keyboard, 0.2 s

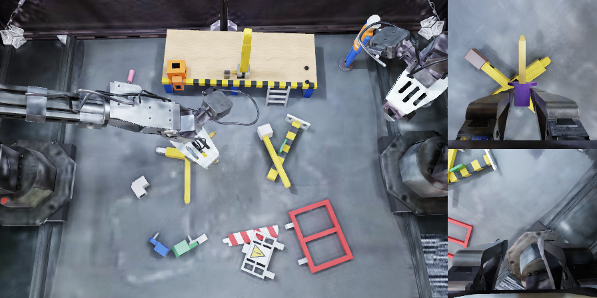R 339 575 273, 0 100 0, 76 0 65, 39. L -66 710 233, 11 99 11, 68 1 -73, 17. Camera 787, 0 95 31, 100 0 0

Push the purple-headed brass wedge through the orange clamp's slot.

L> a8 w13 i1 q8 x17
